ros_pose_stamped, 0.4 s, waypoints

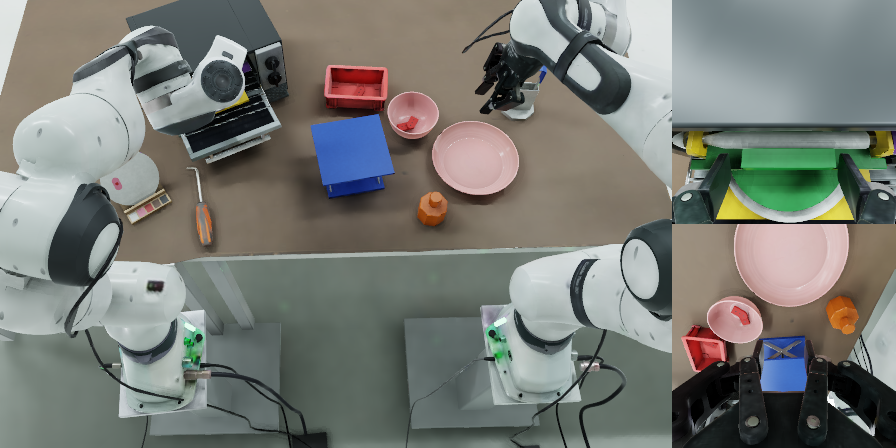R 384 -283 231, -2 35 -94, -100 -8 -1, 41. L 497 290 145, 58 27 -77, 41 -91 -1, 78. Camera -317 18 1165, 42 0 -91, -2 -100 -1
right_pose: {position: {x: 0.3841, y: -0.2832, z: 0.2306}, orientation: {x: -0.722, y: 0.669, z: 0.128, w: 0.122}}
right_gripper: {position: 0.0415}
left_pose: {position: {x: 0.4969, y: 0.2897, z: 0.1449}, orientation: {x: -0.920, y: -0.195, z: -0.331, w: 0.075}}
left_gripper: {position: 0.0782}

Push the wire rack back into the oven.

right_pose: {position: {x: 0.3840, y: -0.2833, z: 0.2304}, orientation: {x: -0.722, y: 0.669, z: 0.128, w: 0.122}}
right_gripper: {position: 0.0416}
left_pose: {position: {x: 0.4933, y: 0.2863, z: 0.1586}, orientation: {x: -0.919, y: -0.195, z: -0.333, w: 0.075}}
